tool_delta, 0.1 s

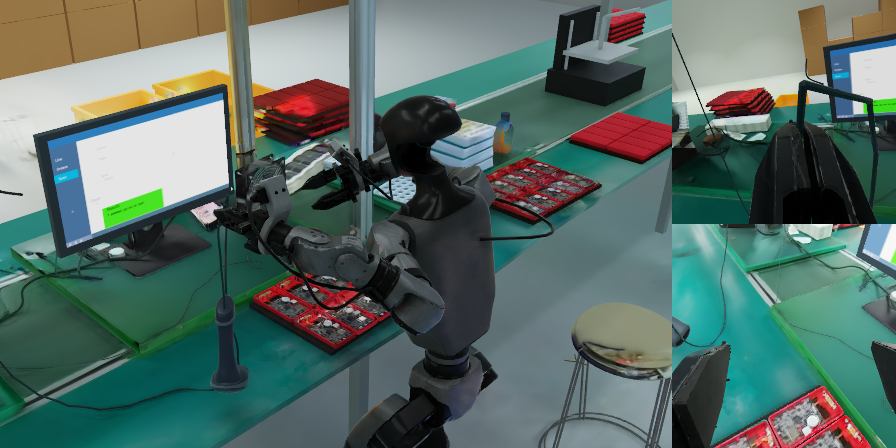R -48 670 1391, -91 31 -27, -29 -2 96, 79. L -179 547 1072, -85 -13 51, 49 19 85, 3. Camera 958, 0 47 88, 100 0 0

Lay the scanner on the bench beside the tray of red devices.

R496502493499501502501 L503501512500501501497
